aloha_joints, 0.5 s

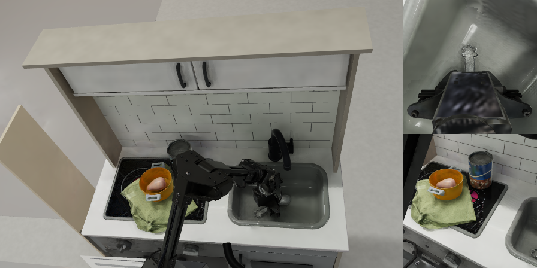R joints -38 30 23 1 36 -159, 250 -199 15, -1 0 -100, 86 51 -1, 31. Camera -201 -239 927, 59 21 -78, 12 -98 -18
[-0.664, 0.528, 0.402, 0.011, 0.621, -2.777, 0.56]

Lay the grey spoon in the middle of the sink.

[-0.670, 0.531, 0.403, 0.012, 0.600, -2.778, 0.57]
